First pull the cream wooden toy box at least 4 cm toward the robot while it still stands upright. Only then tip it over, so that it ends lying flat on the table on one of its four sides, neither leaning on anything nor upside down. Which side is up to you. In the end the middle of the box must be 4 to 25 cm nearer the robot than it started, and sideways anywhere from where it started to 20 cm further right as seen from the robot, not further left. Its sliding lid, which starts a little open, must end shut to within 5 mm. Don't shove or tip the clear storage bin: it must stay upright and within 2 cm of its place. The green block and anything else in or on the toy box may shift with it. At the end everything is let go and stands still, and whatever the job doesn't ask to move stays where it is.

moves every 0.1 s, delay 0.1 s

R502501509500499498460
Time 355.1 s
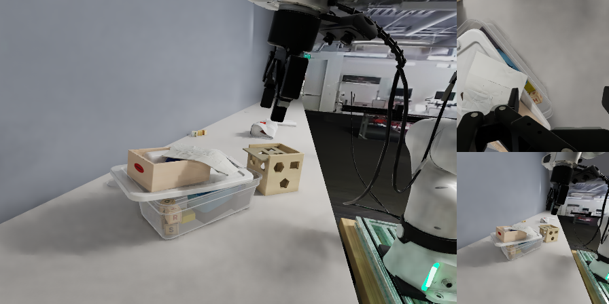C517 R523522364488598513506514401088e650453370

R505503518500498496460
R508505532500497493460
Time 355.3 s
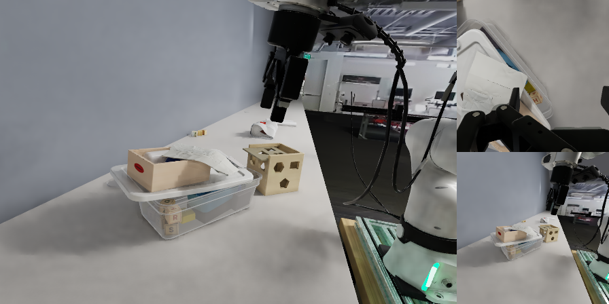C517 R523523365489598513507514401075e650453370

R510507543501496490460
R510507548501495489467
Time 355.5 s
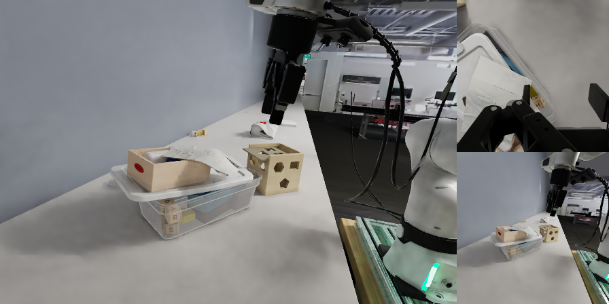C517 R525524370493599513509514401055e649453371

R510508549501495488478
R510508549501494488488
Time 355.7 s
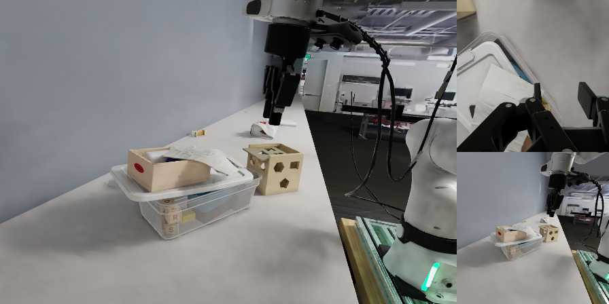C517 R527526377498599513511513402034e648453371

R509507547501494488500
R509508547501494487500
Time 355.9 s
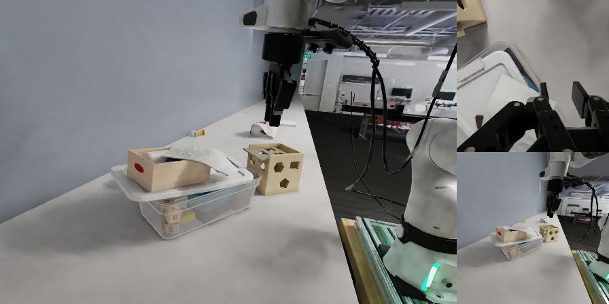C517 R529528386505599513515513402032e646452372

R508508547502494486500
R508509546501494486500
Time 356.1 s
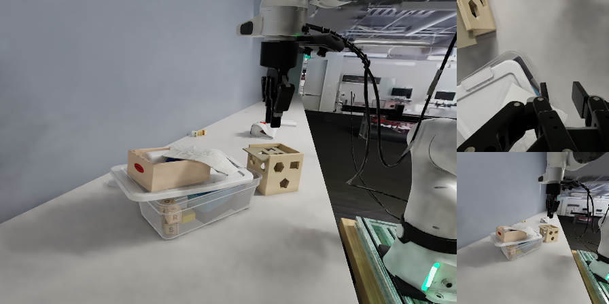C517 R531530393511598514519512403032e643451373

R507510546501494485500
R507512547501493485500
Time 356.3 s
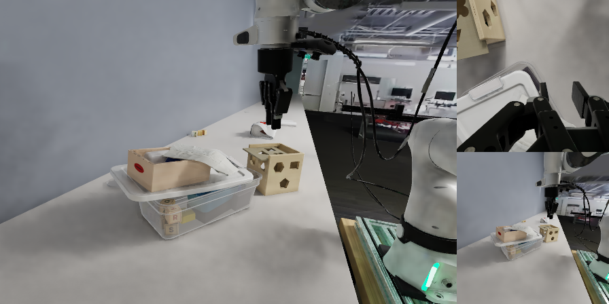C517 R533533399518597515522511403032e639451374

R506512546501493484500
R506515545501493484500
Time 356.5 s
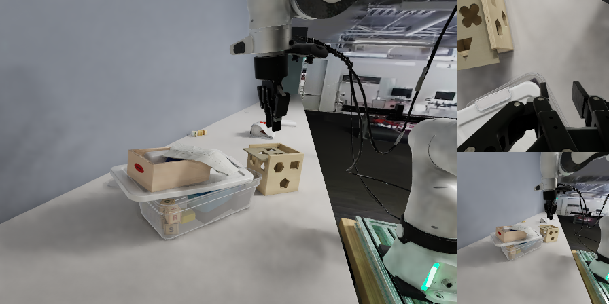C517 R535535406524596517526510404032e635450375

R506517545501493483500
R506517543501493483500
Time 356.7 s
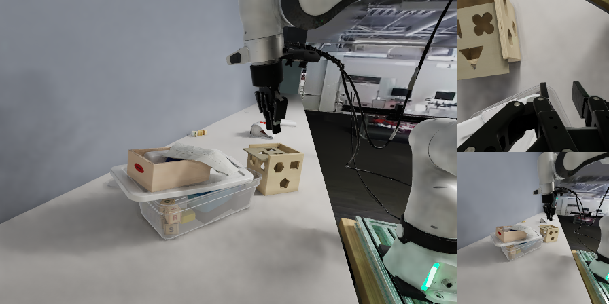C517 R536538411530594518529509405032e631450377

R504517538501494484500
R503515532500494485500
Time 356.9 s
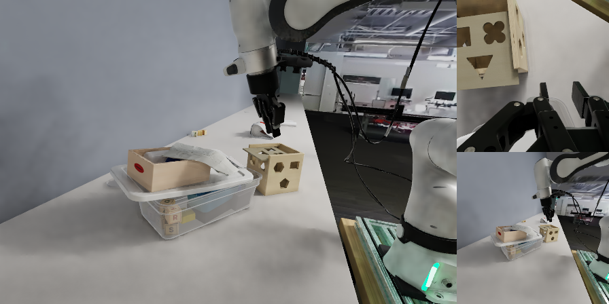C517 R538542418538590520534506406032e625450378

R501512526500495487500
R500509522500496489500
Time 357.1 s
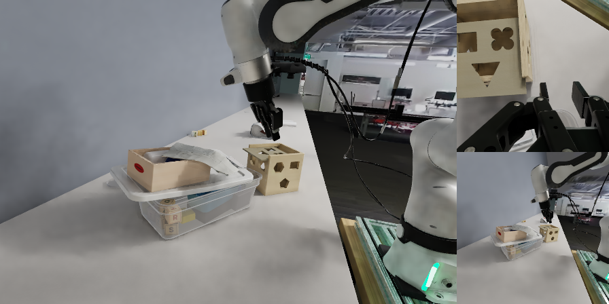C517 R538544420542588520536504407032e622451379

R500506519501496492500
R500502516501497493500
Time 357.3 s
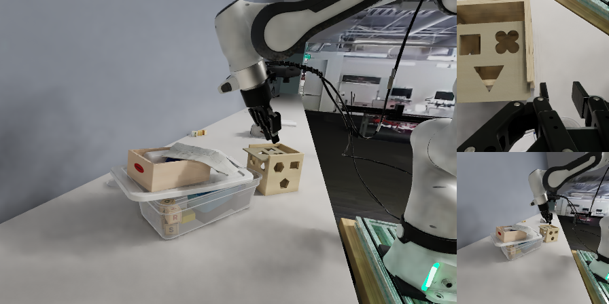C517 R538547422546586521537503407032e618451380

R500500514500497494500
R500500512500498495500
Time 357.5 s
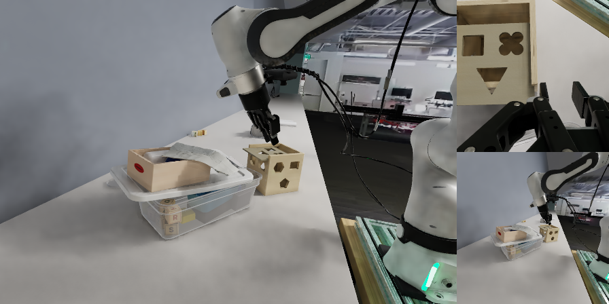C517 R539548424548585522539502408032e616451381

R500500512500498495500
R500501512500498495500
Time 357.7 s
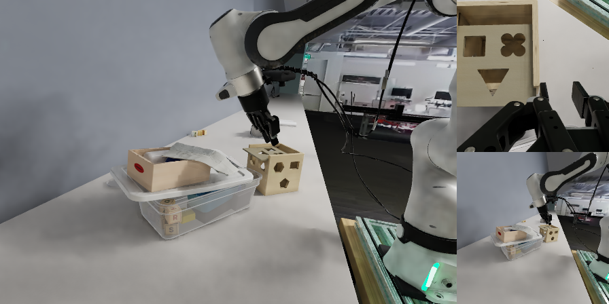C517 R539549425549584522539501408032e615452381

R500501512500498495500
R499500510500499496500
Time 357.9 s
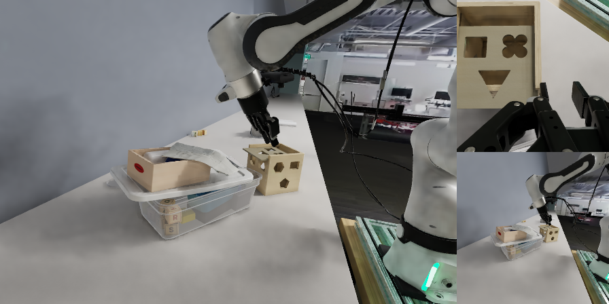C517 R539550426551583523540500408032e614452382

R499498509
R499496507
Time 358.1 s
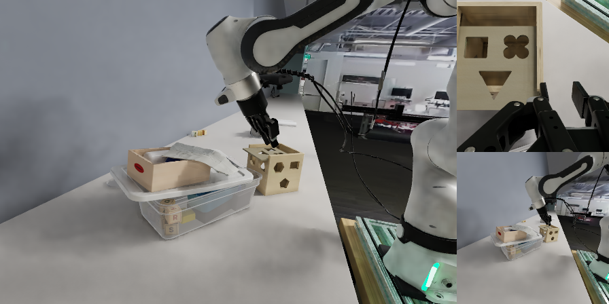C517 R539550426552582523540500409032e613452382

R499494506
R499493506
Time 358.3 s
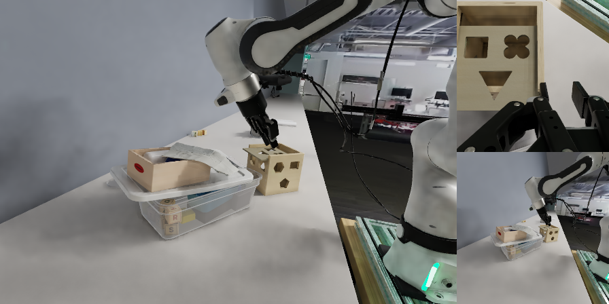C517 R539551426552582523540500408032e612452382

R499494506
R499495505
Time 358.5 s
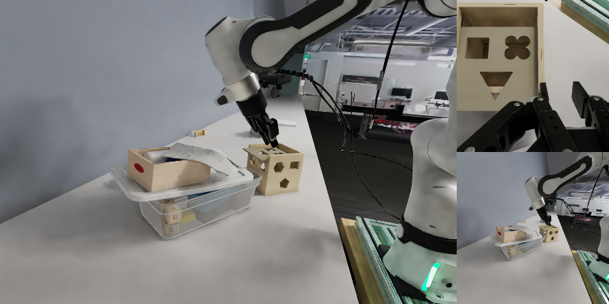C517 R539549427552582523541500409032e612452382

R499498503
hold
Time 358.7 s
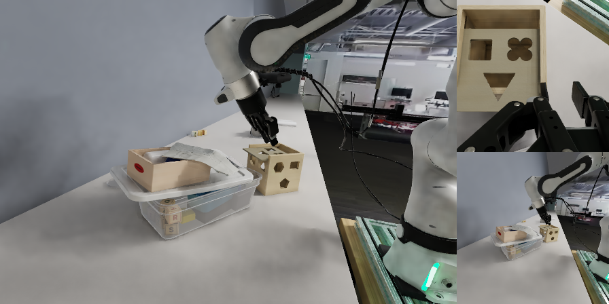C517 R539549428553582523541499409032e612452382

hold
hold
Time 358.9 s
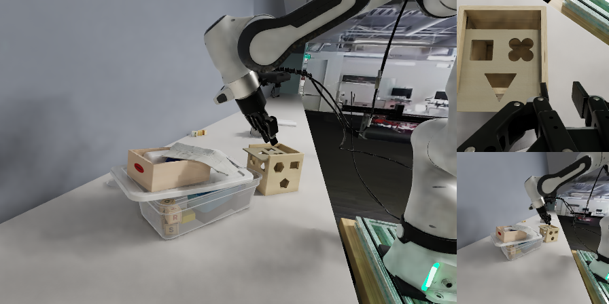C517 R539549428553582523541499409032e612452383

hold
hold
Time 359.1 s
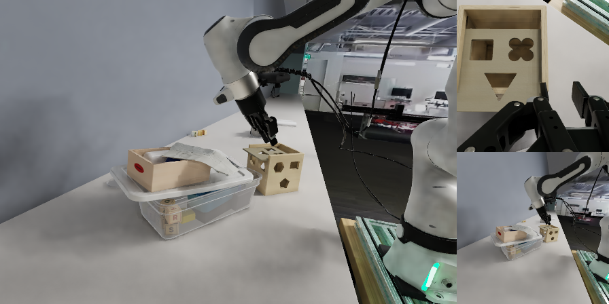C517 R539549428553582523541499409032e611452383

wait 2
R503506503
R507513507
R510520510500501501500
R512525511
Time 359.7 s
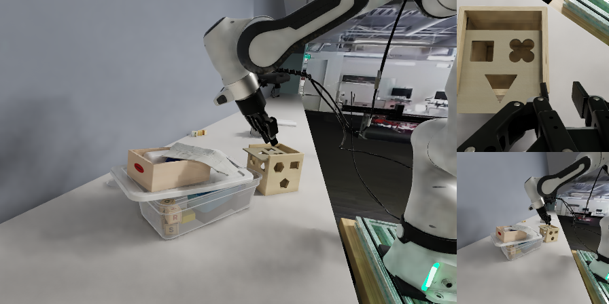C517 R540551429554581523540499408032e611453383

R511526510
R508522508500501502500
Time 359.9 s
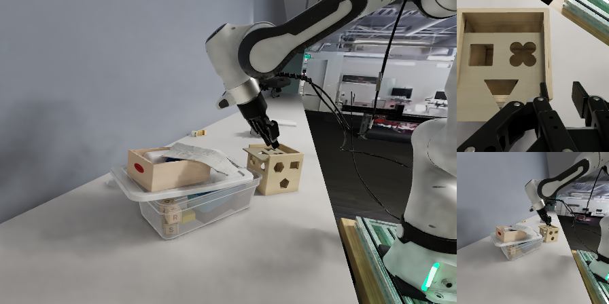C517 R542554431555581522539498408032e611453383

R506518505
R505516504
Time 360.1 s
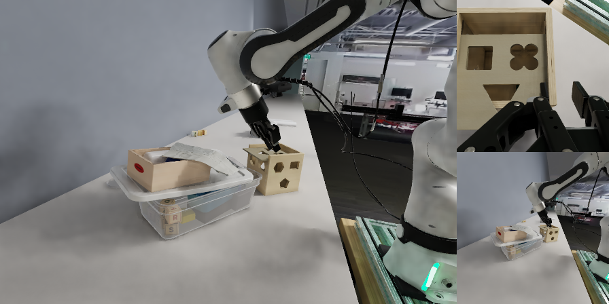C517 R543556432555581521539498408032e611453384

R504515503
R504515503501499503500
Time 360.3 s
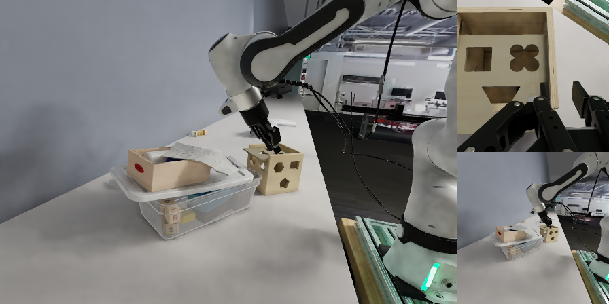C517 R544557432555581521539498408032e610453384

R504514503501499503500
R504513503
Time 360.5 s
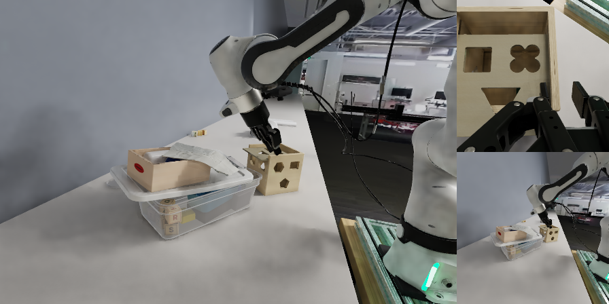C517 R544558433555581522539498408032e610453384

R504512502
R503510502501500503500
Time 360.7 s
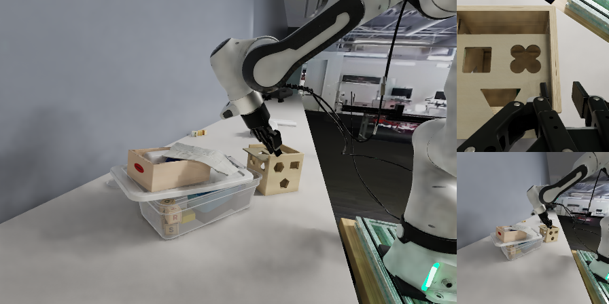C517 R545559433555581522540498408032e610453384

R502509501501500503500
R501507500501500503500
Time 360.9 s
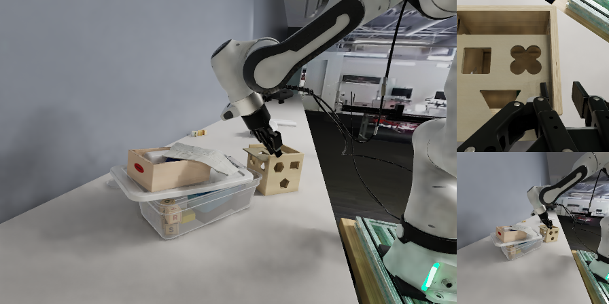C517 R545560433555580522540498408032e610453384

R501507500501501503500
R501506500501501503500
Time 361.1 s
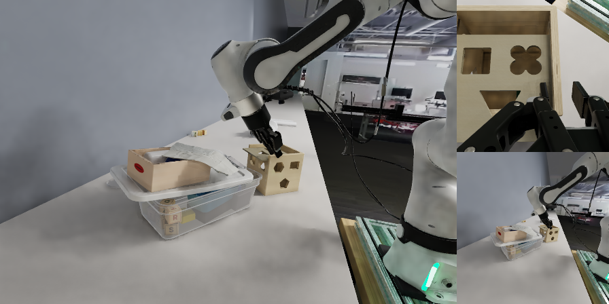C517 R545560433555580522540498408032e610453384

R501506500501501503500
R501505500
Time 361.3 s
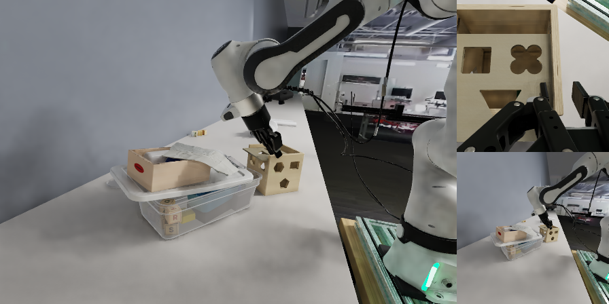C517 R545561433554581522540499408032e611453384

R501503499
hold
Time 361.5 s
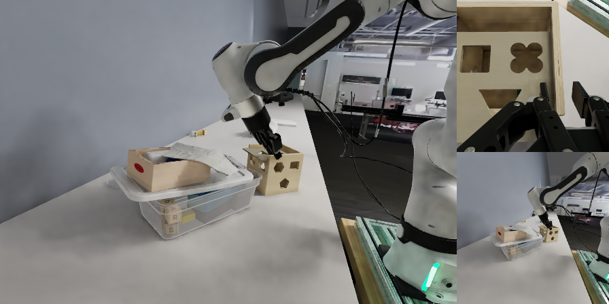C517 R545562433554581522539499408032e611453384

R501498499
R501498499
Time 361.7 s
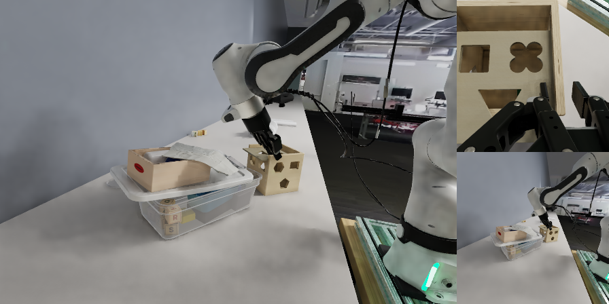C517 R545562433553582522539500408032e611453384

R501498499
hold
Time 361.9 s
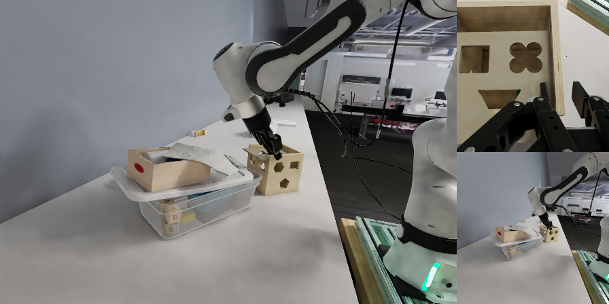C517 R545562433553582522539500408032e611453384

hold
hold
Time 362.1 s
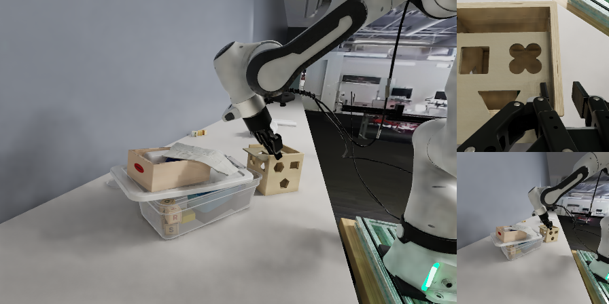C517 R545561433553582523539500408032e612452384

hold
hold
R500500500499499500469
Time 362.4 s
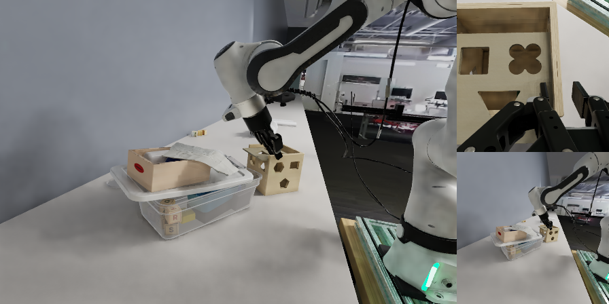C517 R545561433553582523539500408032e612452384

R500500500499499500469
R500500500499499500471
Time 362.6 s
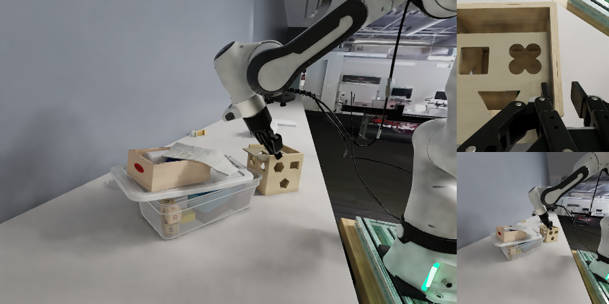C517 R545561433553582523539500408019e612452384

R500500500499500500482
R500500500499500500491
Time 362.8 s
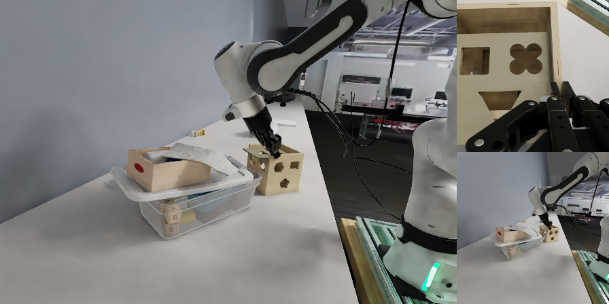C517 R545561433553582523539500408010e612452384

R500500500499500500491
R500500500499500500491
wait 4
R501498497498499500491
R503496495497499500491
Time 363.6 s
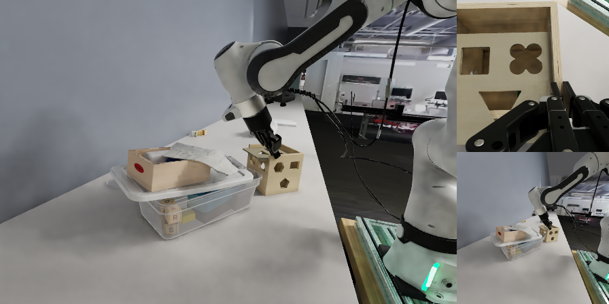C517 R545561433553582522539500408010e612452384

R509497488497496500491
R514497481497494500491
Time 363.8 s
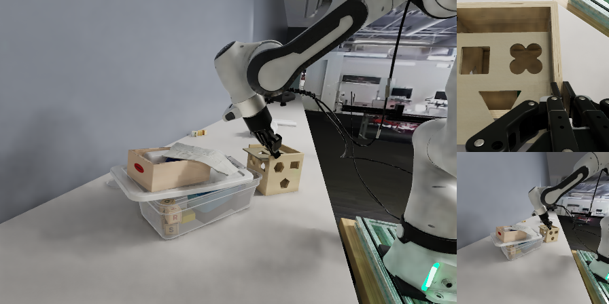C517 R546561433553582522541499409010e613452384

R521497474498489500491
R526497469499485500491
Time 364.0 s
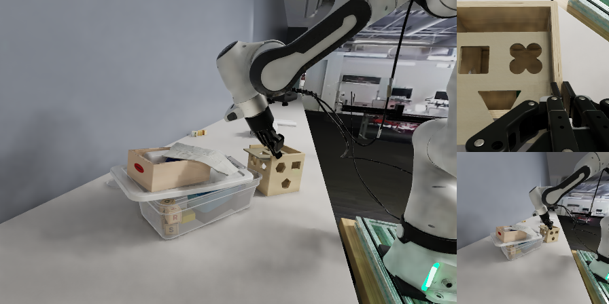C517 R548561431552582523544497410010e615452383

R528497468500482500491
R528497472501482501491
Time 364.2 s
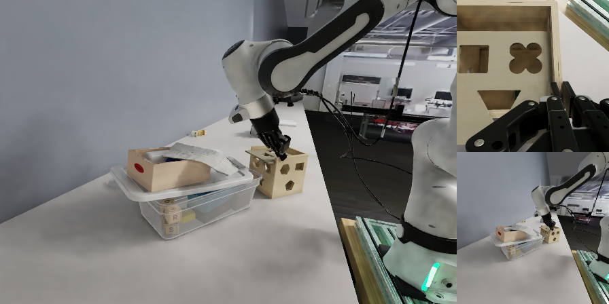C517 R552561426550582527553495415010e622451380

R525497479502484501491
R522496485502485501491
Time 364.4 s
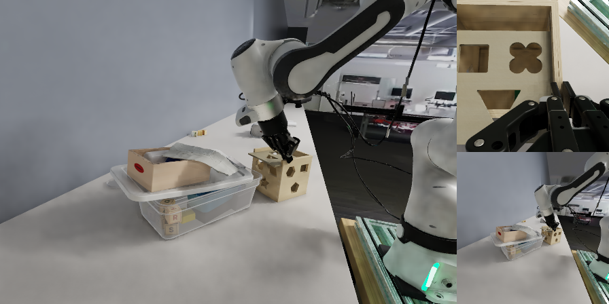C517 R555561423548583529558495419010e626450378

R519496489502487501491
R515496492502488501491
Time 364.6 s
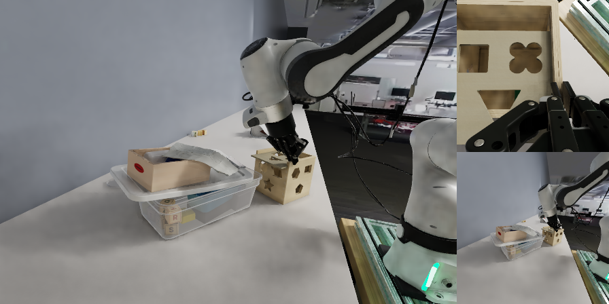C517 R558561421546583533564495423010e632450377

R512496493502490501491
R510496494503491501491
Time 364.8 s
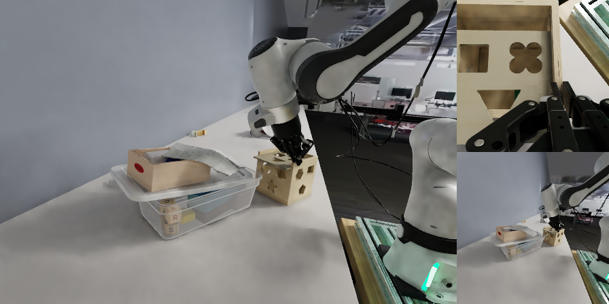C517 R560561420544583534567495426010e635450376

R506496496503493501491
R506497496503493501491
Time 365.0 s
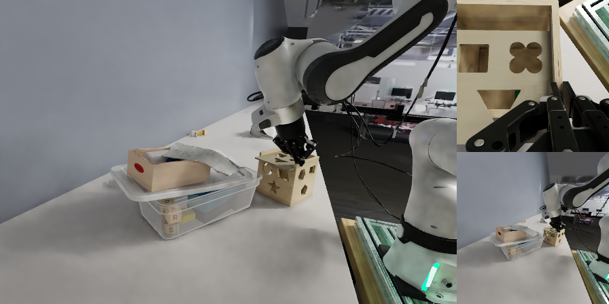C517 R561561419543583536569495428010e638451375

R506498496502492501491
R506498497502493500491
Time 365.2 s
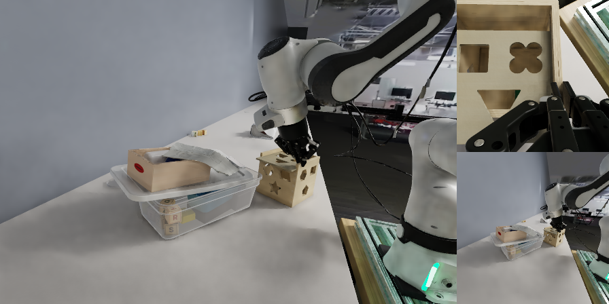C517 R562561418541583537572496430010e640451375

R504498497502494500491
R502498498502496500491
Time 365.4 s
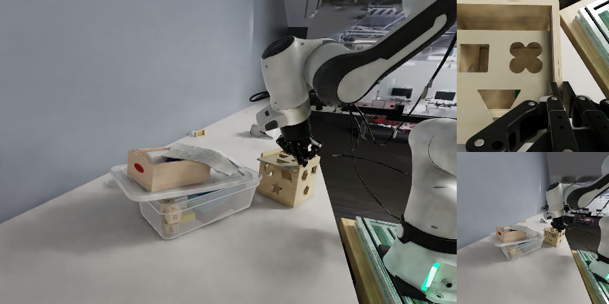C517 R563561418541583538573496432010e641451375

R501498499503497500491
R500498500503498500491
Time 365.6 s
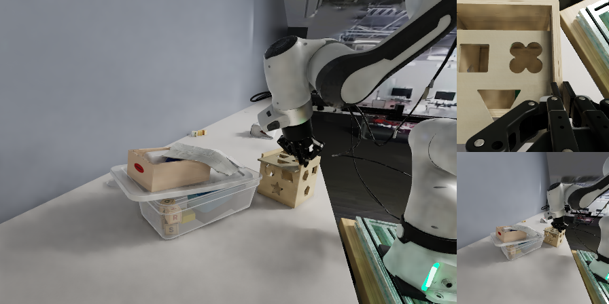C517 R563561418540583539574496432010e642451374

R499498500
R499498500
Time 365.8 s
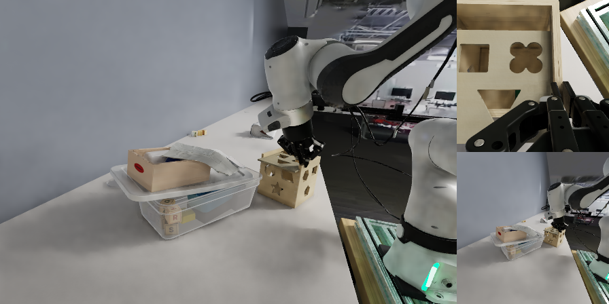C517 R563561418540583539574496433010e642451374

R499498500
hold
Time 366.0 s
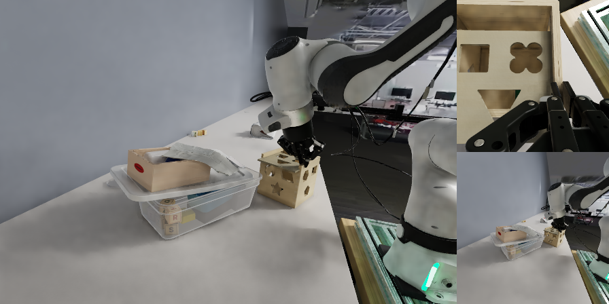C517 R563561418540582540575496434010e642451374

hold
hold
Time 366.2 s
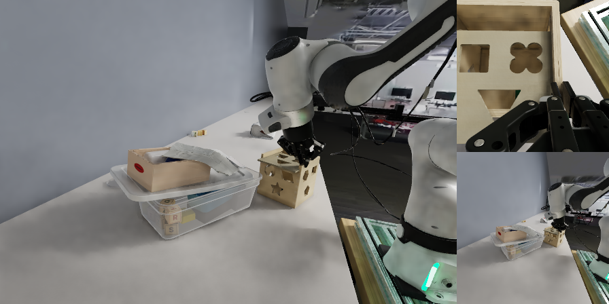C517 R563561418540582541575496434010e642451374

hold
hold
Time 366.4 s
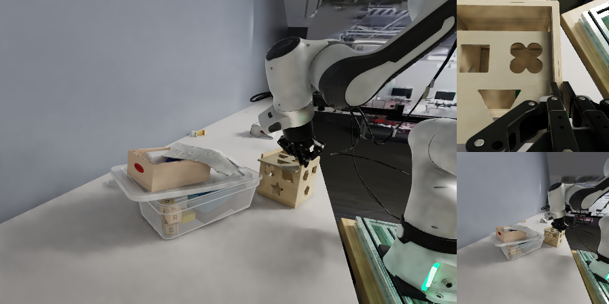C517 R563561418540582541575497434010e642451374

hold
R502495503498501502491
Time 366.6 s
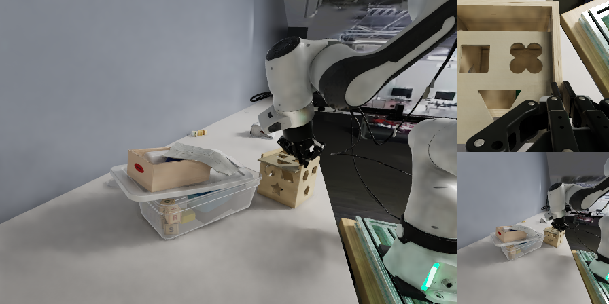C517 R563561417540582541575497434010e643451374

R504493505496500504491
R510486511490500509491
